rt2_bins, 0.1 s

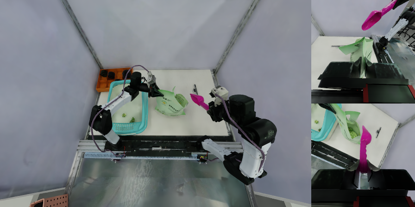R 118 -270 396, 74 27 -62, 45 -88 14, 20. L 294 -24 283, -15 -99 -8, -98 14 11, 10. Camera -162 -7 970, 49 3 -87, 2 -100 -3

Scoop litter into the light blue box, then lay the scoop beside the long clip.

0 128 128 128 128 128 128 255 127 119 127 129 128 127 254
